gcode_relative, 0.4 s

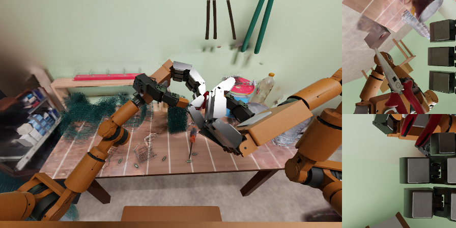R 399 -110 406, 83 39 40, 55 -66 -50, 16, tips -135 -53 130, -148 -103 118, -85 -98 113, -65 -123 101. L 437 -55 359, -70 -61 -38, 72 -61 -34, 61, tips -133 55 133, -154 126 130, -130 153 129, -103 176 117. Base. Head 0 43. Camera 84 2 627, 73 0 -68, 0 -100 0

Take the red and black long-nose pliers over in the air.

T1 G91 G1 X0.0 Y0.0 Z0.0 A0.0 B0.0 C0.0 S13.9
T2 G91 G1 X-6.4 Y-5.3 Z-9.1 A0.1 B0.2 C0.1 S72.8
T2 M100 (thumb) 0.2 -0.9 0.7
T2 M100 (index) -13.1 11.6 -2.0
T2 M100 (middle) -12.3 11.7 -1.8
T2 M100 (ring) -12.1 12.3 -2.2
